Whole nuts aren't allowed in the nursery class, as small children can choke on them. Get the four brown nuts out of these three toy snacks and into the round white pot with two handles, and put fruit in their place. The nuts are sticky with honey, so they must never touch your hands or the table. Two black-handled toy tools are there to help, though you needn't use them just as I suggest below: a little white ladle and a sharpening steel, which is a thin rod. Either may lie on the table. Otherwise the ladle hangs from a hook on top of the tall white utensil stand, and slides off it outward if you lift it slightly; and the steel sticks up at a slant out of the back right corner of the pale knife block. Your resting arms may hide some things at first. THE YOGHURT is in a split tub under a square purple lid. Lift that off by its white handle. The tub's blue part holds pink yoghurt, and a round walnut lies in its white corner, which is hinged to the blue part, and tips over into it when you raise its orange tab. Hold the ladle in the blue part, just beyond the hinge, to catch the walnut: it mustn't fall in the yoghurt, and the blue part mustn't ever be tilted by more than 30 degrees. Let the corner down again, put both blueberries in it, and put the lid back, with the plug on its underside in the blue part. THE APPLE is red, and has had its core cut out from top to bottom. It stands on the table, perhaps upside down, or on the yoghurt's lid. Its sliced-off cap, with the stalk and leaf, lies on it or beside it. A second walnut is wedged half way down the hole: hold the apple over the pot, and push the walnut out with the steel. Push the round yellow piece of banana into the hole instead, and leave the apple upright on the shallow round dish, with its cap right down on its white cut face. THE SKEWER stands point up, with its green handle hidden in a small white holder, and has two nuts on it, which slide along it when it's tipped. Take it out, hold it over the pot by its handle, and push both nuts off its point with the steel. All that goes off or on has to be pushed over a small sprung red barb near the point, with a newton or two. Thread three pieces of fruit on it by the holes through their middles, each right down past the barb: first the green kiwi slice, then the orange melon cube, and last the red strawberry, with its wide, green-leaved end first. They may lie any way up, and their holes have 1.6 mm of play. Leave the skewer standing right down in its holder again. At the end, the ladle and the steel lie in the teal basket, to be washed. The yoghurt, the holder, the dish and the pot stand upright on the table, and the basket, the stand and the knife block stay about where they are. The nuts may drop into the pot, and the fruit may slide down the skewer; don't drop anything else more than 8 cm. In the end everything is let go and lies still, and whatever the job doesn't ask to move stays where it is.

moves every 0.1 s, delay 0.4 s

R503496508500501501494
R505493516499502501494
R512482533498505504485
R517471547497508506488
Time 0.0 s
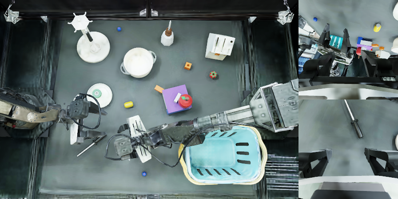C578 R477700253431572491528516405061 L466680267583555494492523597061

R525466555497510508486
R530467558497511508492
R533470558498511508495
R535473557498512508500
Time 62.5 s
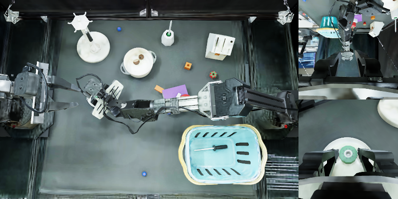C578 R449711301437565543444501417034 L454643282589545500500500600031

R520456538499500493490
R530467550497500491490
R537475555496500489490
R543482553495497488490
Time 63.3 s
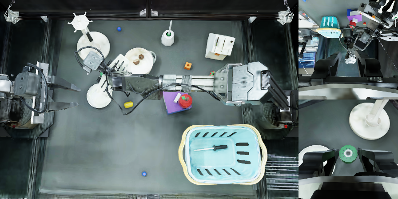C578 R461694319451577541447511416034 L454643282589545500500500600031

R555478535488488497490
R555473531488486502490
R554469527488484505490
R552464523490483511490
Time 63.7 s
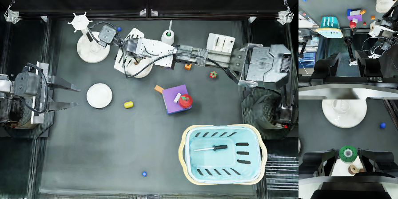C578 R478692336460587530457511410034 L454643282589545500500500600031

R550460520492483516490
R545454517497483521490
R542452517500484524490
R533462514503487524490
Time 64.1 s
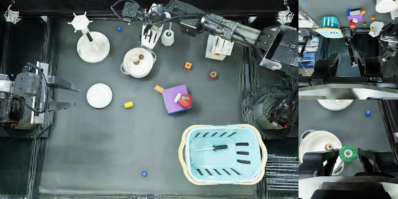C578 R498685349457590510476499403034 L454643282589545500500500600031

R527474512505490523490
R517490507504495517490
R509502503502498512490
R502509500500500507490
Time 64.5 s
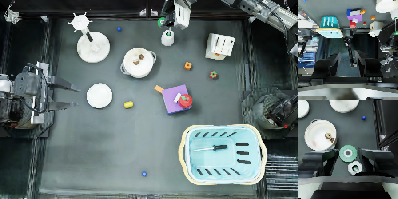C578 R513673356441580497497494400034 L454643282589545500500500600031

R499510499500500504490
R499509499
R499508499
R500506500
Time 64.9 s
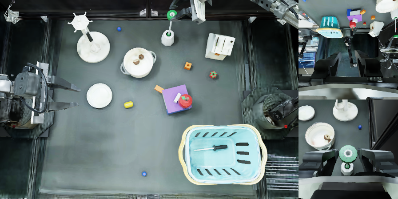C578 R521669361425566495507501400034 L454643282589545500500500600031

R499505499
R499505499
R499505499
R499505499
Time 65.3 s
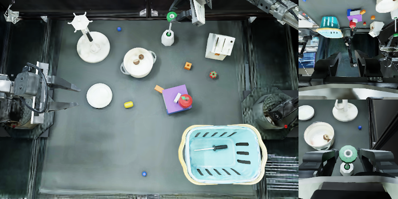C578 R521670360424565496508502400034 L454643282589545500500500600031

R499505499
R499503500
R500502500
R501502501
hold
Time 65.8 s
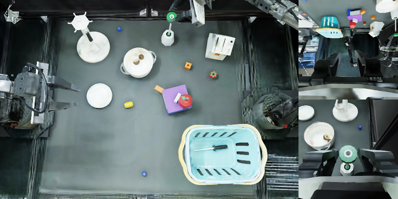C578 R520671360424565495508502400034 L454643282589545500500500600031

hold
hold
hold
hold
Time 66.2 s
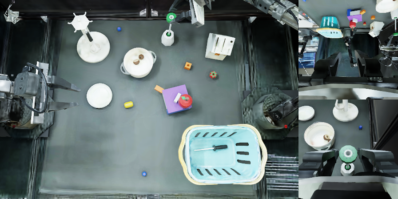C578 R520672360424564495507501400034 L454643282589545500500500600031

hold
R500500499
R501500499
R501502499
R501503499
R501504499
R501505499
R501506500
R500507500
R501508500
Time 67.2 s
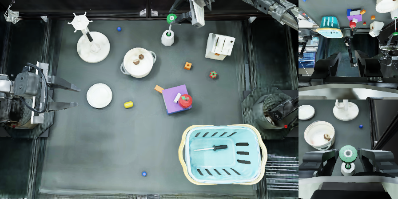C578 R521673360424565495508501400034 L454643282589545500500500600031

R500508501
R500506500
R500507500
R500508500
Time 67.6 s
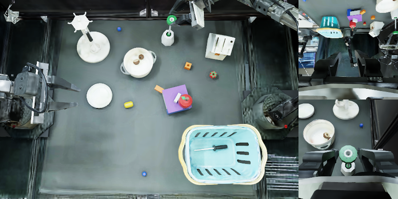C578 R521675360424564495508501400034 L454643282589545500500500600031

R500507500
R500507500
R500507500
R500507500
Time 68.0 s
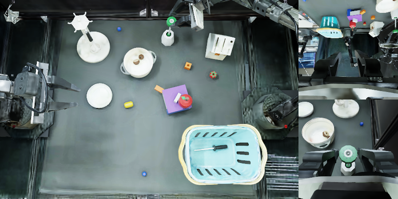C578 R521677360424564495507501400034 L454643282589545500500500600031

R500508500
R501509499
R501509499
R500508500
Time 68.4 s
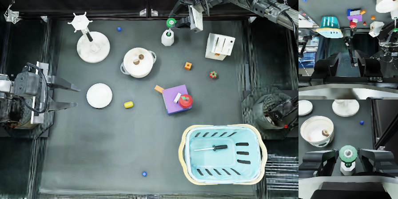C578 R521679360424564495507501400034 L454643282589545500500500600031

R500509500
R500508500
R500508500
R499508501
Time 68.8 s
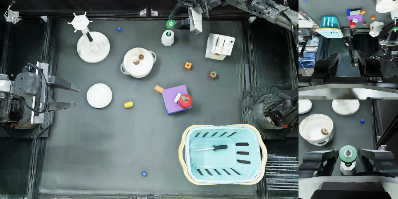C578 R521682360424564495507501400034 L454643282589545500500500600031

R499506501
R499505500
R499503500
hold
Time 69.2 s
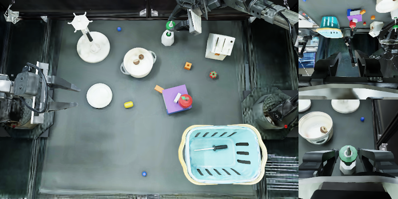C578 R521684360424564495507501400034 L454643282589545500500500600031

hold
hold
hold
hold
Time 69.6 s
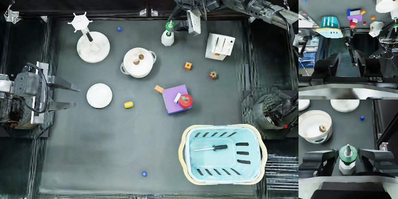C578 R521686361424564495507501400034 L454643282589545500500500600031

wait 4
R501500501500501500508
hold
R506498501499500500514
R511496501500500500511
R520493501500500500508
R527488501
R527486493499500499500
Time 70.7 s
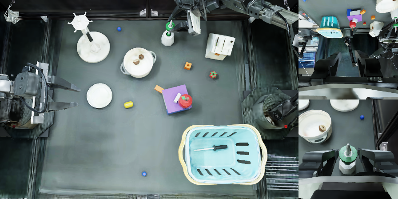C578 R521686360424565495507500400037 L454643282589545500500500600031

R523486485498499498500
R517489469496498495500
R514491458494498493500
R515492445492498490500
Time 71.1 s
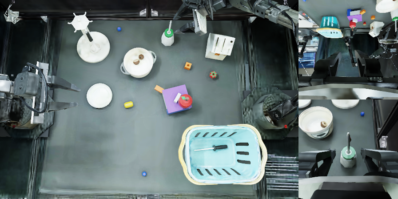C578 R527685361424565494507499400047 L454643282589545500500500600031

R517494437491498488500
R520501437491499484500
R522509440491500480500
R521519449491503474500
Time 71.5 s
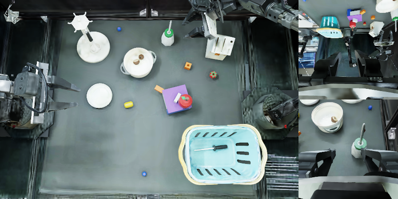C578 R534682351429569490506492400047 L454643282589545500500500600031

R520526456492504469500
R518528467497507467500
R518527474502509466500
R515522486509511468500
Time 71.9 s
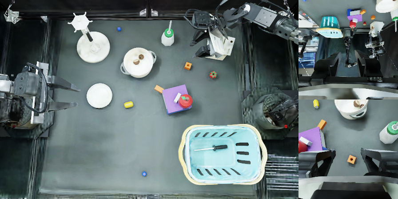C578 R541683330444581482501479402047 L454643282589545500500500600031

R512518493514511471500
R505510500514508480500
R501505504512505488500
R499501506508502494500
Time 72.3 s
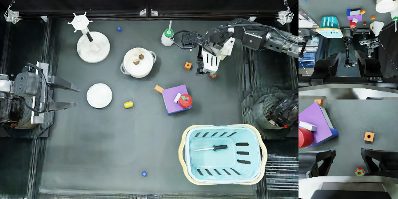C578 R548692318477596483479478405047 L454643282589545500500500600031

R499500505504501497500
R497499503
R497499502
R496499502
